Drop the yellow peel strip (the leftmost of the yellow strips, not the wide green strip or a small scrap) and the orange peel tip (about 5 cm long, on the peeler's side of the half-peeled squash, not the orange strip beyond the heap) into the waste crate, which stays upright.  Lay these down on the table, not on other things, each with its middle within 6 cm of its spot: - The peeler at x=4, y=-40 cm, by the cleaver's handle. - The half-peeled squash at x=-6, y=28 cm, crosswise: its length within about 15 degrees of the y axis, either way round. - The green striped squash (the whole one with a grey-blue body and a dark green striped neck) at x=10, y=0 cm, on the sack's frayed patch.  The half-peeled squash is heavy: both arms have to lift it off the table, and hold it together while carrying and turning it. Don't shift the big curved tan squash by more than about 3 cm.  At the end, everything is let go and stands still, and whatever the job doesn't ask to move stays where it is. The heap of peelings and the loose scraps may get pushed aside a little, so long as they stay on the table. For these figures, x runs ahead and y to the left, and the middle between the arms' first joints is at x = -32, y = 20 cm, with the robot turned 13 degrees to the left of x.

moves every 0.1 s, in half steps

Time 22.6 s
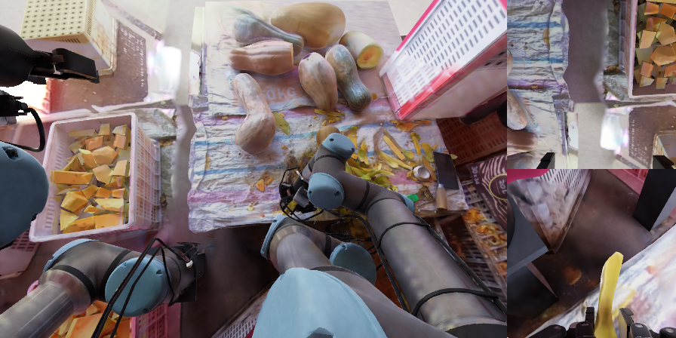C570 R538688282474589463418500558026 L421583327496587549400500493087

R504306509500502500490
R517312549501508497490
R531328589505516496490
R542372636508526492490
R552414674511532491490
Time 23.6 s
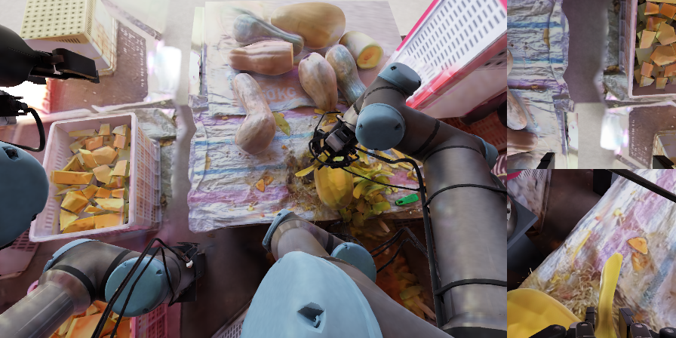C570 R559658314473594479438500579026 L421583327496587549400500493087

R724498502512548482490
R726500468510546483490
R724500443510546483490
R715500417507546482490
R709500399507546482490
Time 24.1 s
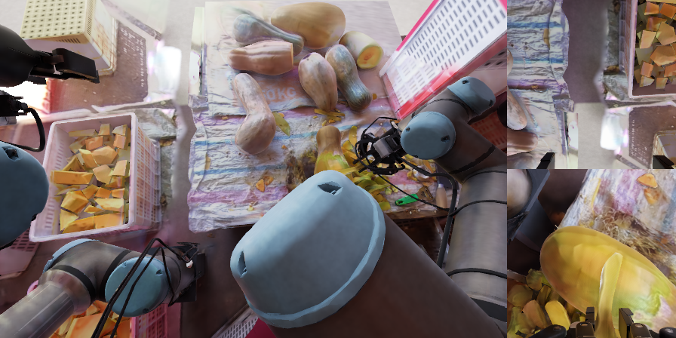C570 R593658310478597490459500591026 L421583327496587549400500493087

R698500378505544482490
R689500364505544482490
R675500347505544481490
R663500334505544481490
R642502317503546481490
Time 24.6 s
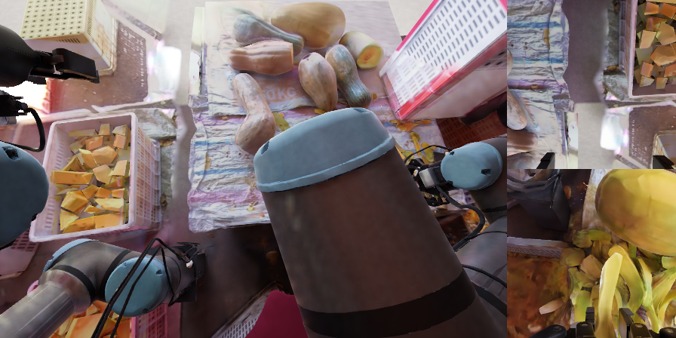C570 R621658289486599497482500598026 L421583327496587549400500493087

R624504306503546481490
R603532302501544482490
R589560304499540483490
R570606325500536485490
R557642346499530487490
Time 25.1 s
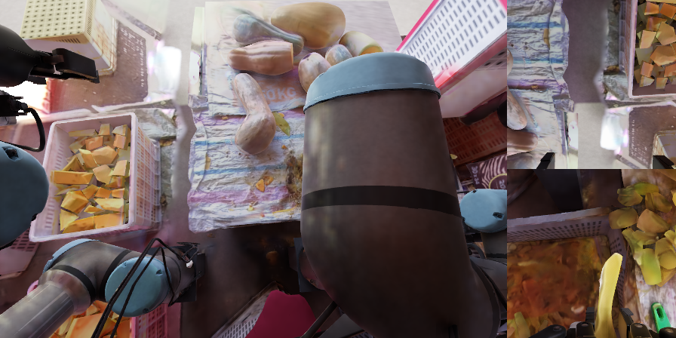C570 R637664261495600500503500600026 L421583327496587549400500493087

R544662376500524489490
R534672398499520492490
R524650422499516494490
R517626440499512494490
R509586461498508496530
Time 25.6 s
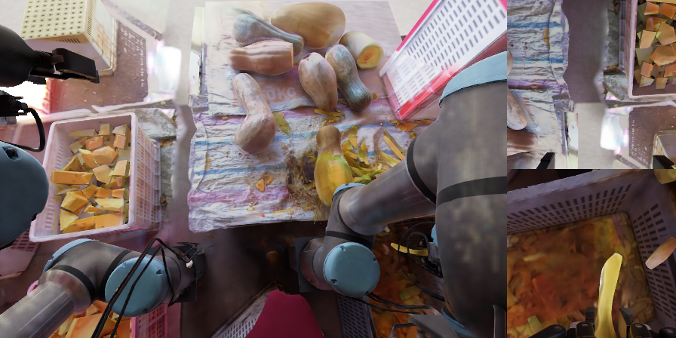C570 R643688246499600500514500599026 L421583327496587549400500493087

R505554476499506498530
R501528488500502500530
R501514493500502500530
R500506496500500500526
R499504498500500500510
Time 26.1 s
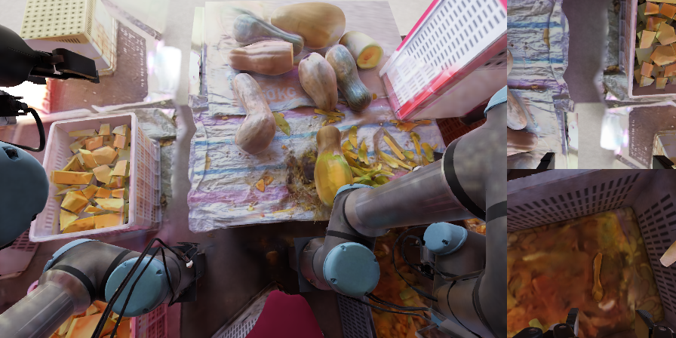C570 R643693244500600500515500599056 L421583327496587549400500493087

hold
hold
hold
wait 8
R500472504
R498446510500498500500
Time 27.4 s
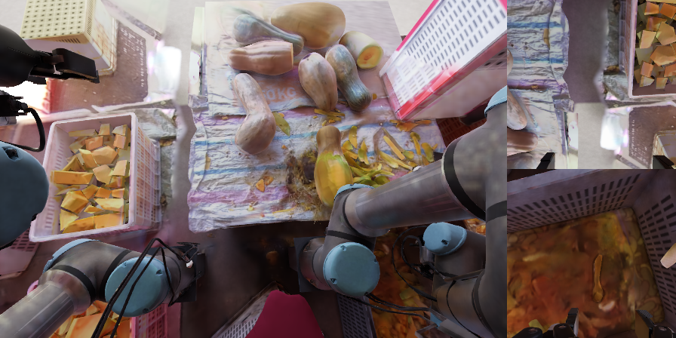C570 R643692244500600500515500599056 L421583327496587549400500493087

R494398520500494500500
R491356528500492500500
R479330557500482500508
R468316582500474500508
R452340624500462500508
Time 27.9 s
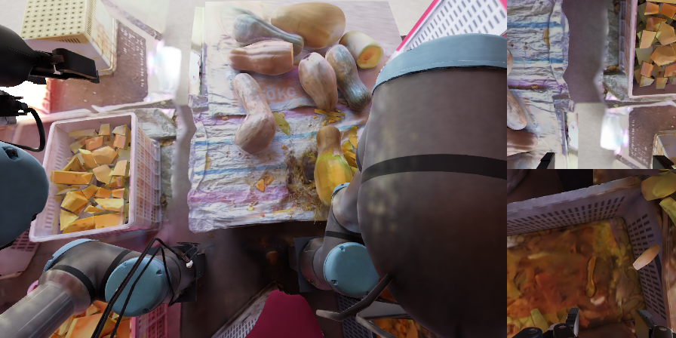C570 R641672251500600500508500600059 L421583327496587549400500493087

R438368658500452500508
R424412684499444498500
R414444702499438498500
R395470703499434498500
R380484699500430500500
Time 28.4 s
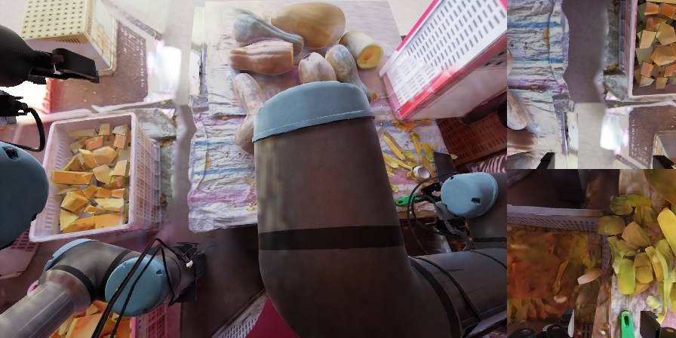C570 R630658278500600500479500598064 L421583327496587549400500493087

R356492685500430500500
R339496671500428500500
R320498651500428500500
R306500635500430500500
R294500617500430500500
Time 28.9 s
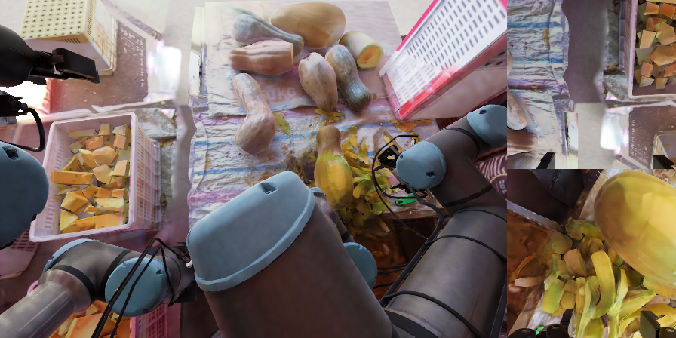C570 R606658304500600500445500583064 L421583327496587549400500493087

R284502606500430500500
R275502586500430500500
R271502570500430500500
R267500546500428500500
R266500524500428500500
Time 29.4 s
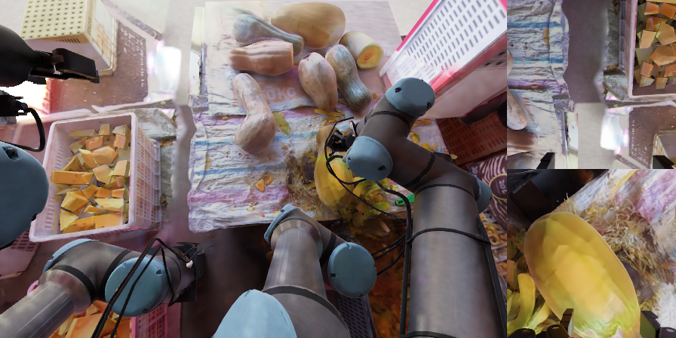C570 R572658317500600500418500558064 L421583327496587549400500493087

R266500494500428500500
R266502470500430500500
R272518449500432500500
R277534434500434500500
R301578435500440500500
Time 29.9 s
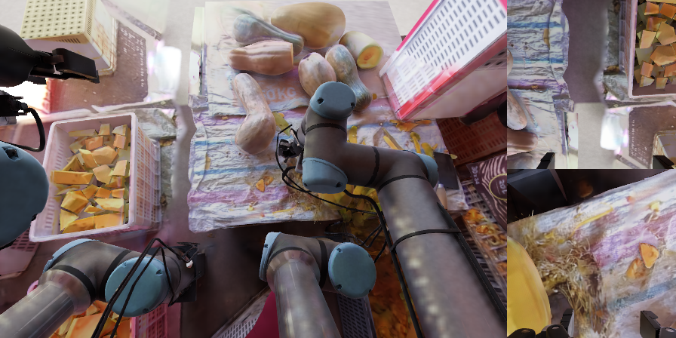C570 R538659313500600500403500525064 L421583327496587549400500493087

R322616438500446500500
R360644450500458500500
R393660460500468500500
R425642469500478500500
R448618477500484500500
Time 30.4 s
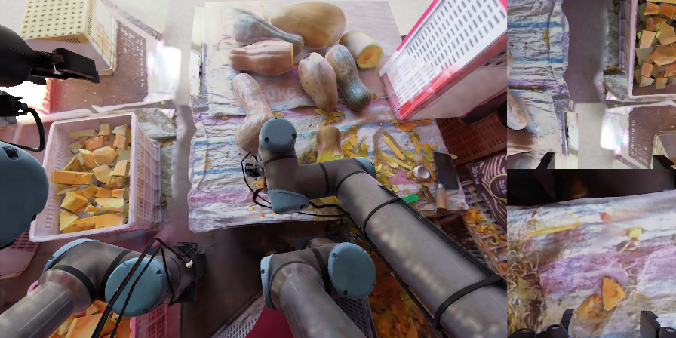C570 R517679306500600500400500504064 L421583327496587549400500493087

R469580483500490500500
R483548490500494500500
R490526493
R497514497
R497508499
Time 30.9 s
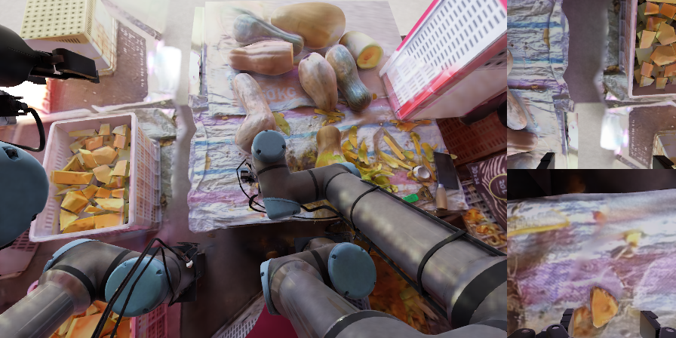C570 R514687305500600500400500500064 L421583327496587549400500493087

R499504498
hold
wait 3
R500520500
R501542502
R499554503
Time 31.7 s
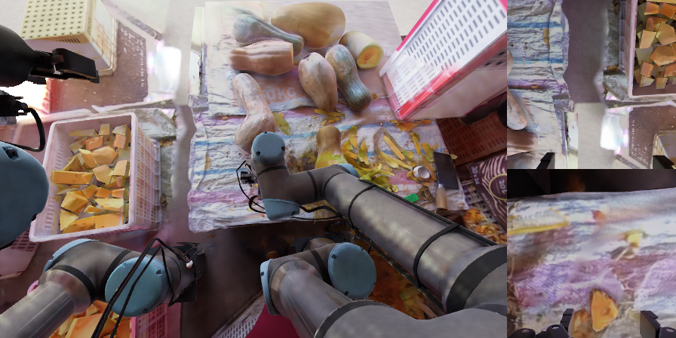C570 R514689305500600500400500500064 L421583327496587549400500493087

R499562503
R501554502
R500544500
R500530500
R500518500
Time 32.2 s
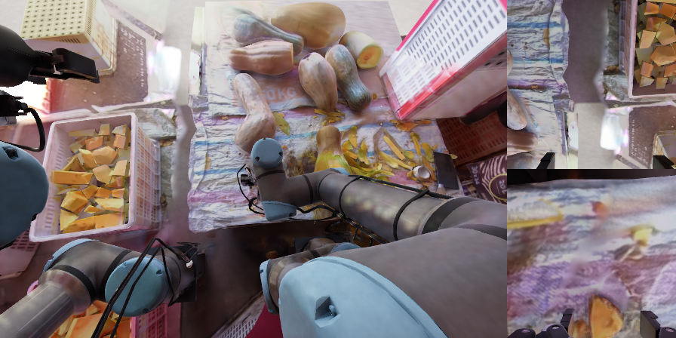C570 R514697305500600500400500500064 L421583327496587549400500493087

R500510500500500500460
R500504500500500500460
R500502500500500500460
hold
R500500500500500500460
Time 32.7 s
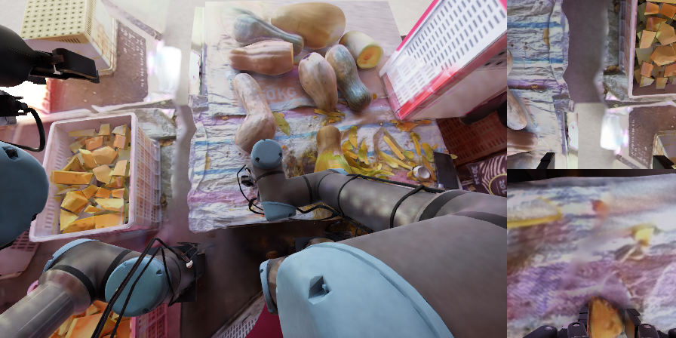C570 R514698305500600500400500500035 L421583327496587549400500493087

R500500500500500500463
R500500500500500500467
R500500500500500500467
R500500500500500500467
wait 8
R503480501
R508460503
R515416504500502500490
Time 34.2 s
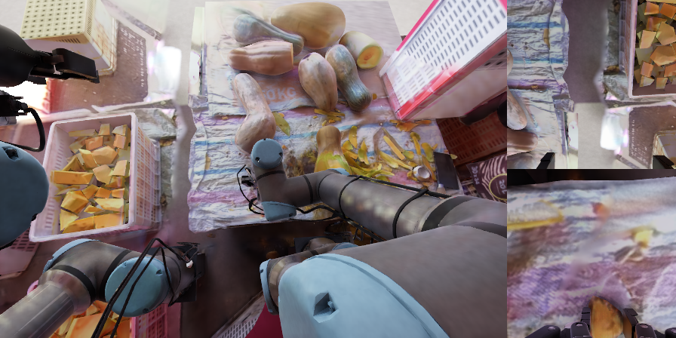C570 R514696304500600500400500500033 L421583327496587549400500493087

R522378510501504502490
R534340513501508502490
R547314517501510502490
R581314526500518500490
R611324534500524500490
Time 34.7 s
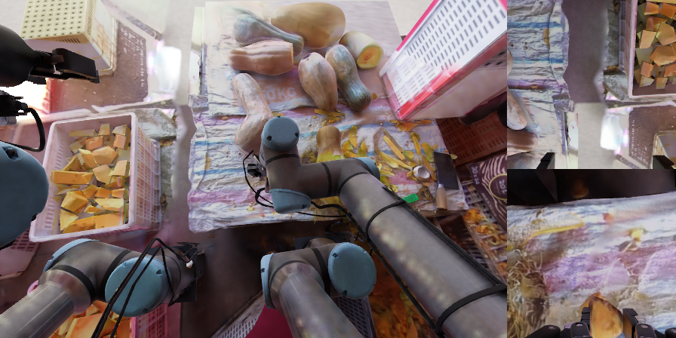C570 R520673307500600500400500505033 L421583327496587549400500493087

R649362546500530500490
R677396555502536499490
R700434556502540499490
R714462554502544499490
R722480538500546500490
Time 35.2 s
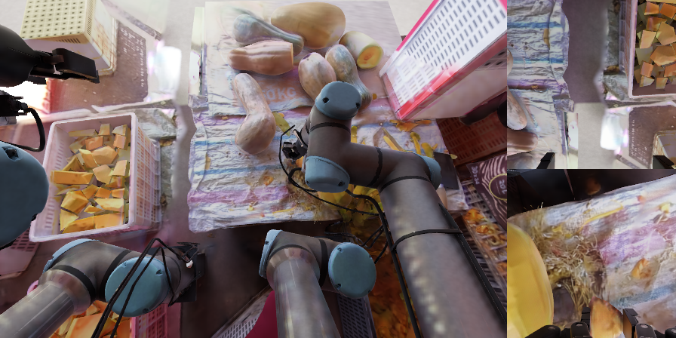C570 R546659315500600500403500523033 L421583327496587549400500493087

R728490522500548500490
R729494495500548500490
R729496474500548500490
R726498447500548500490
R720498429500546500490
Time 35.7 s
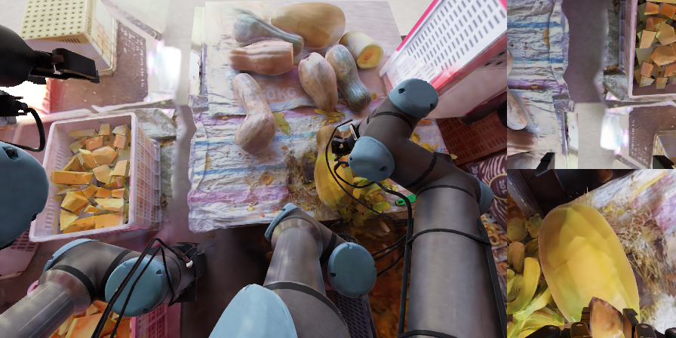C570 R581658315500600500412500547033 L421583327496587549400500493087

R714498410500546500490
R709500399500546500490
R699500382500546500490
R692500370500548500490
R677498350500548500490
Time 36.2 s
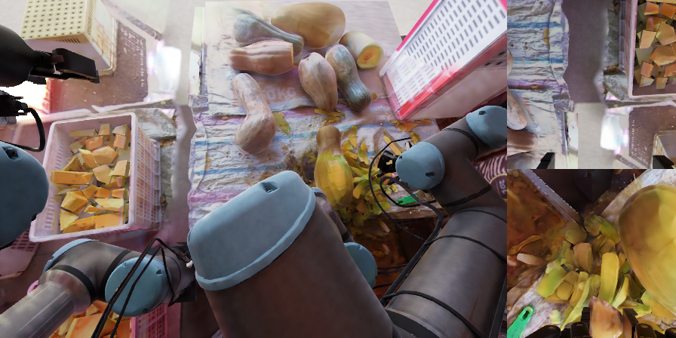C570 R612658300500600500425500567033 L421583327496587549400500493087

R661498335500548500490
R638502317500548500490
R616506302500546500490
R598534300500544500490
R582560300500542500490
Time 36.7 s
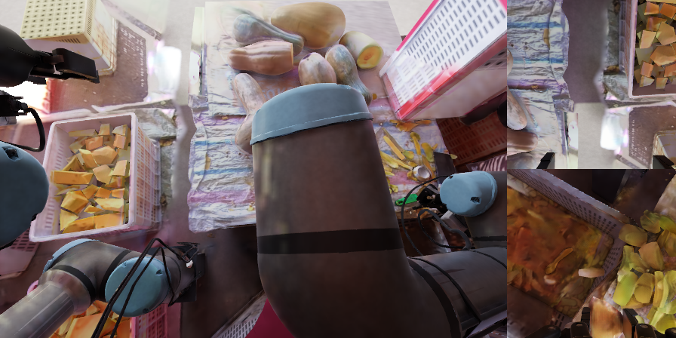C570 R633659273500600500444500583033 L421583327496587549400500493087

R568604322500536500490
R556640344500532500490
R545662373500526500490
R535672395500522500490
R524650420500516500490
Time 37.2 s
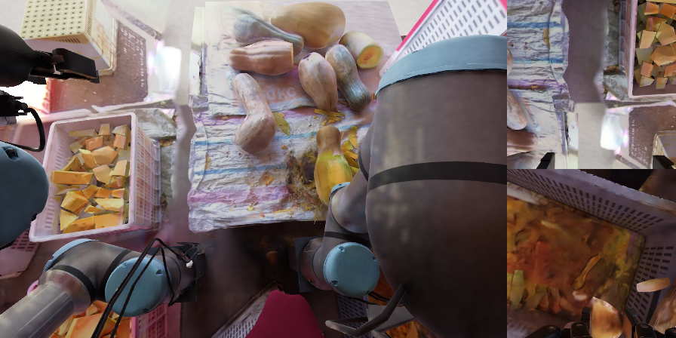C570 R642679250500600500458500591033 L421583327496587549400500493087

R517626440500512500490
R509586461500508500530
R505552476500506500530
R502528486500504500530
R501514493500502500530
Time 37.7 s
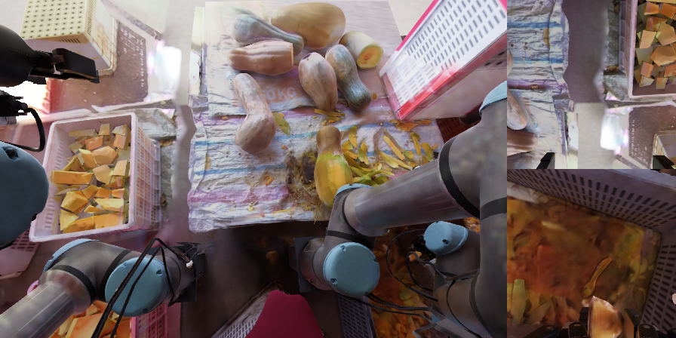C570 R643692245500600500462500592044 L421583327496587549400500493087

R500506496500500500527
R501502497500500500511
hold
hold
hold
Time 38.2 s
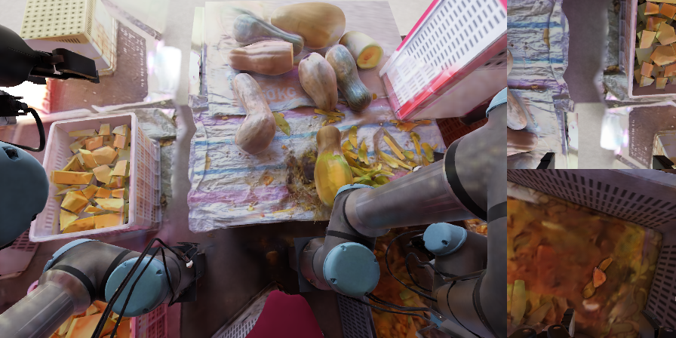C570 R643693244500600500462500592063 L421583327496587549400500493087

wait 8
R496478506501498502500 L514506502
R494454511502496505500 L527514508496500500500
R491408524507494510500 L558528514494502501500
R486370532509490516500 L583542520489502500500
R476346559517484530500 L623560531483504501500
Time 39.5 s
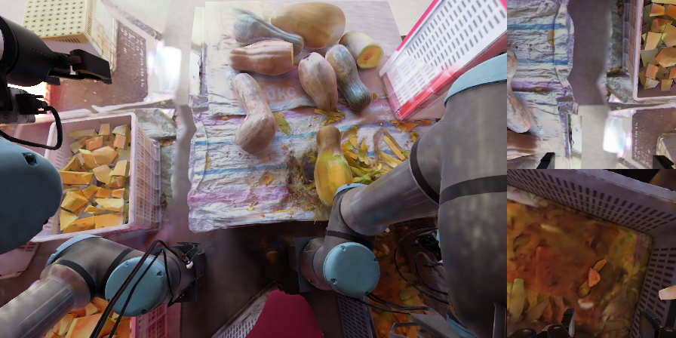C570 R643683246496600503460496592063 L427586328497588547400500494087

R464332581525476542500 L652576538478504501500
R452358610532468558512 L677586545477504502500
R442386631537462569512 L693594546474504501500
R435424640540458576521 L700598548474504501500
R429454642543456582521 L705600548474506501500
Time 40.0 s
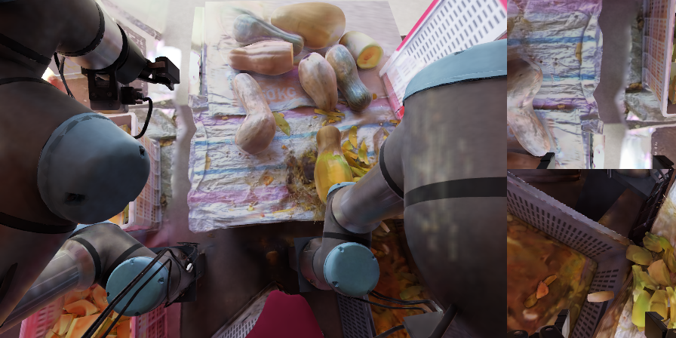C570 R636664263465593515451468581074 L453598335498593536400499496087

R419472629543454584515 L707598549474506501500
R409484616544454585512 L708598551474506501500
R377494583541456583506 L710598550474506501500
R348504556538458582500 L710598550474504501500
R321518535531464571500 L710600550474504501500
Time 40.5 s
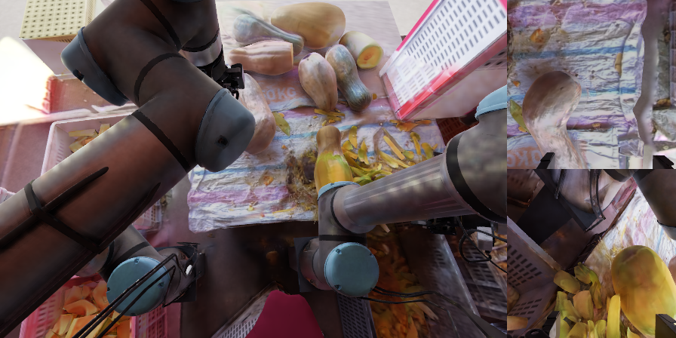C570 R620662278426565520456432559087 L484613343498597523400498499087

R304530525527468560500 L708600551474504501500
R307538517521474548500 L708600551474506501500
R317542515517480538500 L708600551474506501500
R352536511512486527500 L708600551474506501500
R384530509509490520500 L710600550473506499500
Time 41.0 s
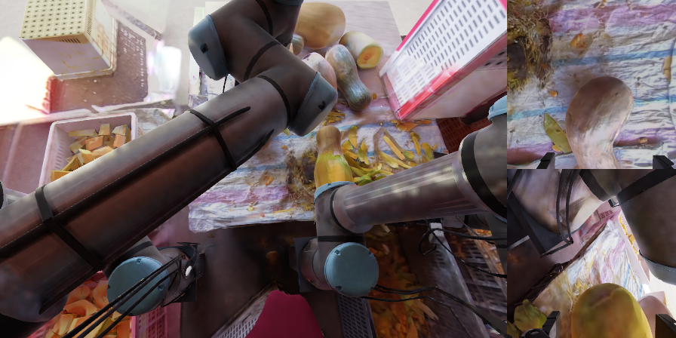C570 R593668281411542515468417545087 L515628351498600509400498502087

R422520506506494513500 L710600550473504499500
R451512504503496507500 L708602551473504499500
R473506503 L708602551474504501500
R486504502 L708602551474506501500
R494502501 L707602549474506501500
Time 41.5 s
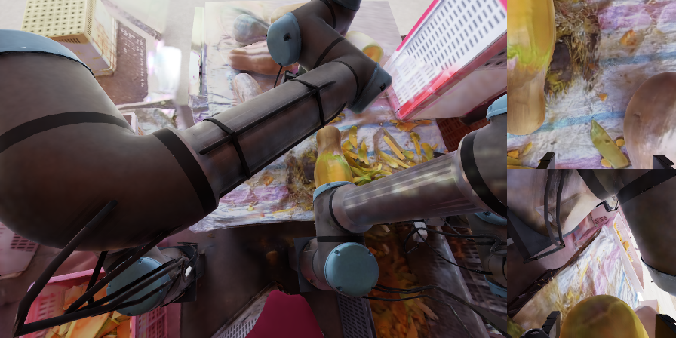C570 R586669282409539514471415543087 L546643359499600496400499504087

R496502500 L707602549474506501500
L701612545472506501500
L694622539472506501500
L652640518474504501500
L614654500476504500500
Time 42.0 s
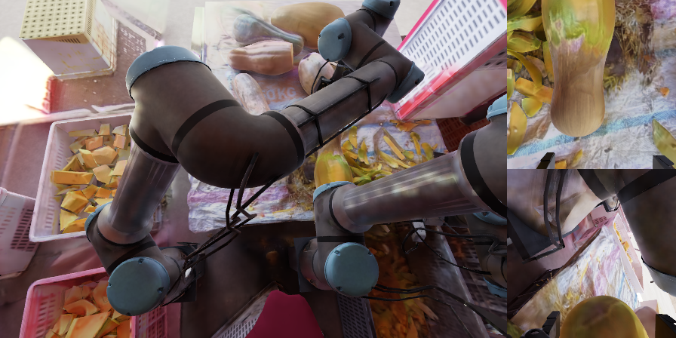C570 R585670282409538514471415543087 L575660365498598482400499507087

L571640486480504500500
L539622480485502500500
L521584484491502500500
L510552489
L503530492
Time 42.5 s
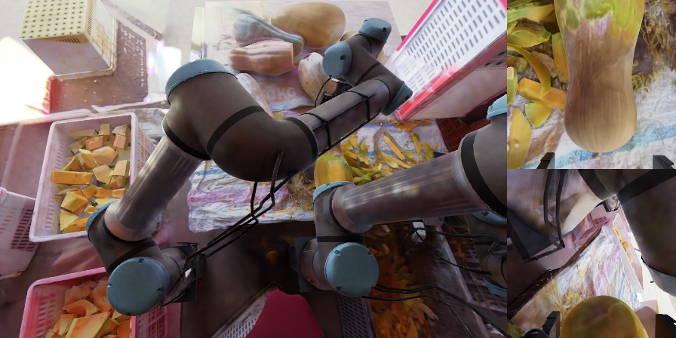C570 R585670282409538514471415543087 L582675363498597475400500509087

L502516495
L501510497
L501506497
hold
hold
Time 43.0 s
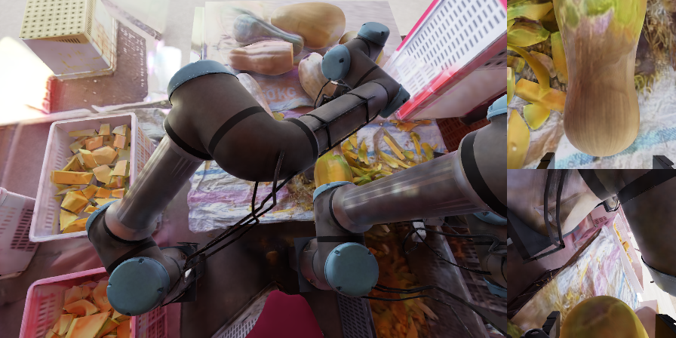C570 R585670282409538514471415543087 L582677363498597474400500509087

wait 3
R482506504 L499518498
R461514506 L499540494
R440522509 L499562492
R425528509 L499580487
R423530510 L499580487
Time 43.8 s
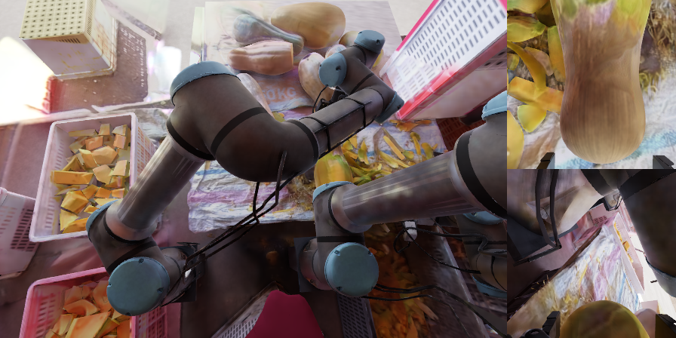C570 R579672282409538514471415543087 L582684362498597474400500509087

R424530511 L498578486
R438524514 L499564483
R450520515 L498552481
R466514513 L498534486
R478508510 L500520489
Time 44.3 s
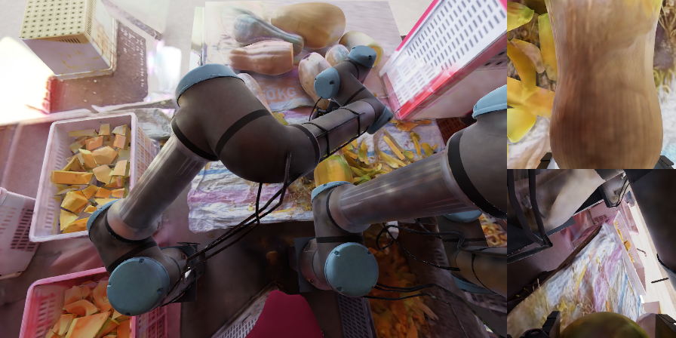C570 R571675284409538514471415543087 L582693359498597475400500509087

R487504506498500501495 L499510494500498500495
R493502503498500501495 L499504498500498500495
R496500502501500502490 L500502500500500500491
R498500501501500502490 L500500500500500500491
R499500503501500502489 L501498502500500500487
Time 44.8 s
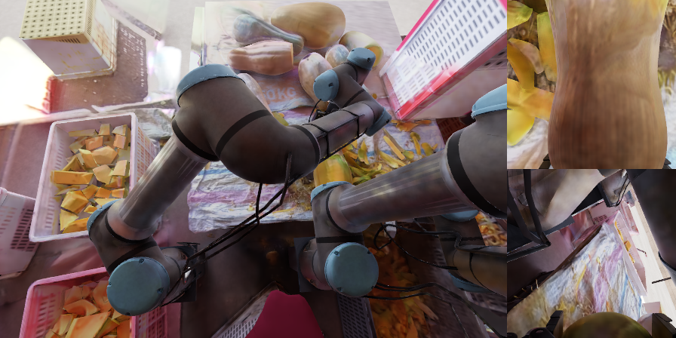C570 R570676284409538513471415544081 L582694359498597475400500509084

R501500502501500502490 L501496502500500500489
R502498504500500500460 L500496500500500500460
R502498504500500500460 L500496500500500500460
R502496504500500500460 L500494500500500500460
R502494504 L500492500
R502492504 L500490500
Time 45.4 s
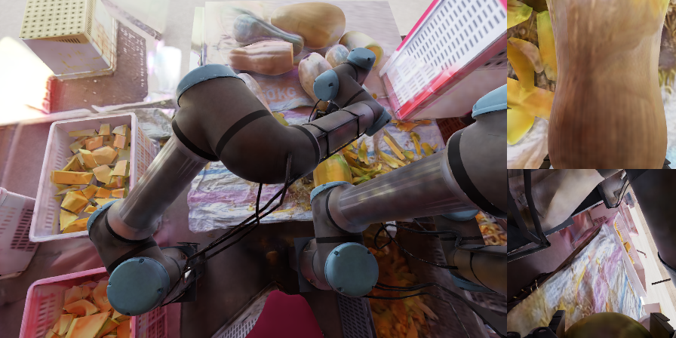C570 R570675284408538513471415544079 L581694359498597475400500508084

R501490502 L500486500
R501492502 L500486500
R501494502 L502486499
R501496502 L502486499
R502496504 L502486499
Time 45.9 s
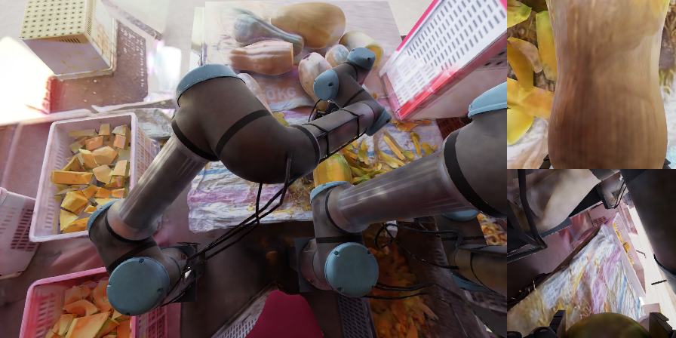C570 R570674284408538513471415544078 L581693359497597475400500508084

R502498504 L502488499
L502488499
L502488499
L502488499
R505492502502498499490 L496482500499496498490
R509484500502494499490 L489476500499492498490
R514480498502486499490 L473470499499484498490
R519478494500478500490 L462468497499478498490
R525478487500470500490 L445470489499470498490
R528480483500462500490 L431472482500462500490
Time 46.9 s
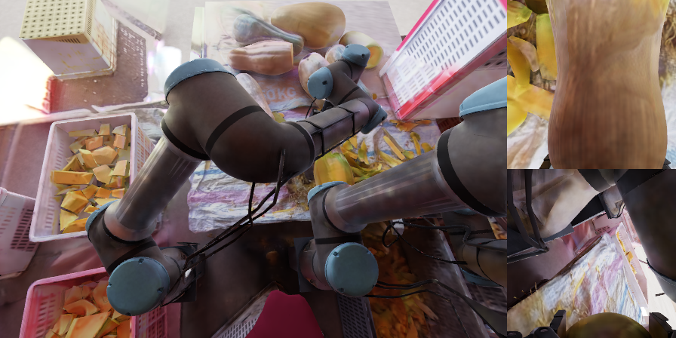C570 R572672283408538505467415541078 L576691359500597475400500499084

R531482476500456500490 L416474469500456500490
R534484472501450502490 L406476460500450500490
R535486469501446502490 L399478448499446498490
R535488469501446502490 L395480441499444498490
R533488470501444502490 L394480433499444498490
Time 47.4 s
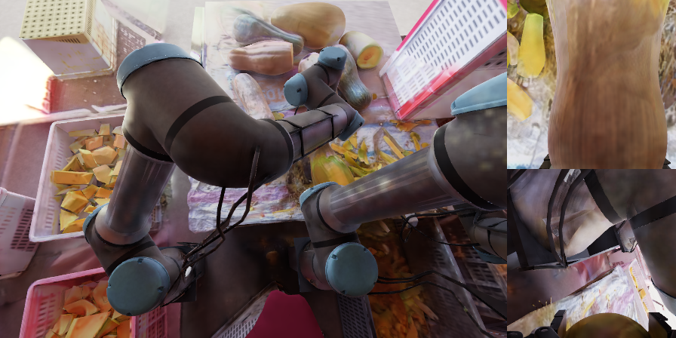C570 R577670279410538481458415531077 L562689353506597476404499474084

R532488473501444502490 L393480427499444498490
R526486475501444502490 L393478420499444498490
R523486477500444500490 L391478417499444498490
R513484481500444500490 L386476410499444498490
R508482483500444500490 L385474407499444498490
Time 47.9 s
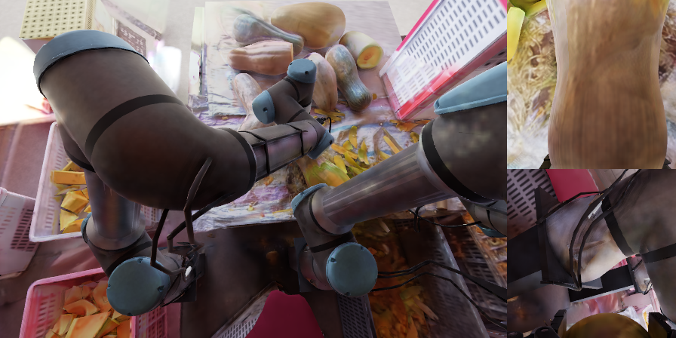C570 R581668275419538455450415517077 L545686341512597479415499447084

R495480489501444502490 L379472403501442497490
R488478492501444502490 L374472402501442497490
R473476499501444502490 L368470399500444496490
R462474504501444502490 L362470399500444496490
R442474508500444500490 L351470399500444496490
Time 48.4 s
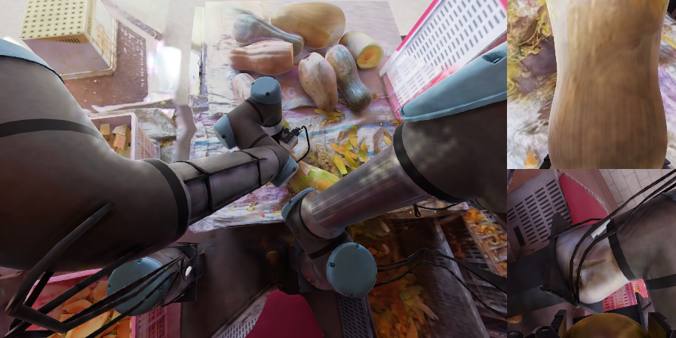C570 R579665274436538433448415502077 L524683326518597483435499424083

R429474512500444500490 L342470399501444497490
R410478518500446500490 L335472404501446497490
R395482520500448500490 L332476410501450497490
R382488526501454502490 L331482424501454497490
R371492530501460502490 L333488438501460497490
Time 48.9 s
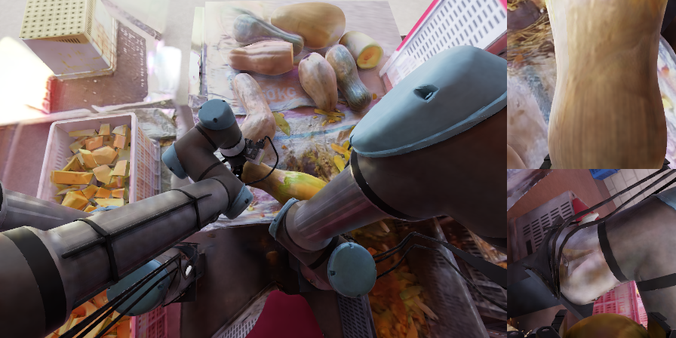C570 R566662276457538418449415487076 L499680312522597489458499409083

R365494535501466502490 L337492456501464497490
R361496541500470500490 L338494471501468497490
R357498548498474501490 L340494483501472497490
R356498550498476501490 L342496493501476497490
R359500551498478501490 L348498497499478498490
